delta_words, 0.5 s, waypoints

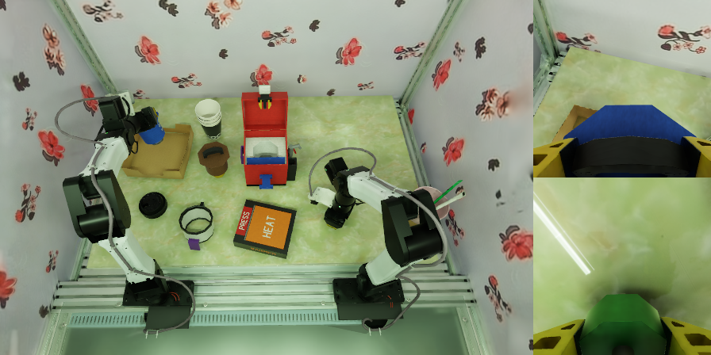R 221 959 391, 1 100 -2, 49 1 87, 44. L -419 795 682, -5 55 84, 97 -19 18, 66. Camera 985, -1 87 49, 100 1 0

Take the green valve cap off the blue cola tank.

R up 1 near 1 tipaway 0 close 44 L left 30 down 35 away 35 tipaway 9 ccw 2 tipleft 12 close 40
